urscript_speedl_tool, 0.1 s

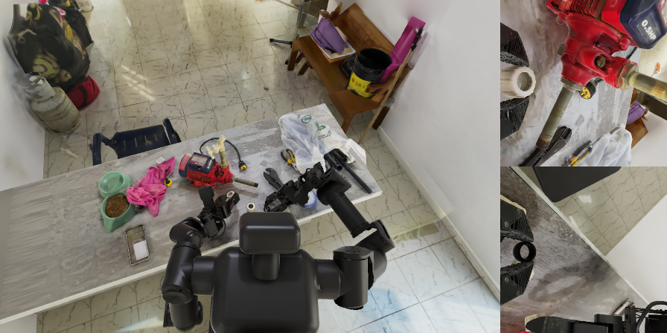R 63 1157 489, -72 64 -28, -67 -53 53, 25. L -97 1167 562, 28 58 77, 92 -38 -4, 38. Camera 1228, -1 85 52, 100 1 0

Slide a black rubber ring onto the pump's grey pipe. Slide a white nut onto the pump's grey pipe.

speedl(in_tool([-0.039, -0.002, -0.043, 0.06, -0.05, -0.39]), a=5) # right
rq_move(255) # right
speedl(in_tool([0.005, 0.047, 0.008, 0.06, -0.09, -0.43]), a=5) # left
rq_move(255) # left
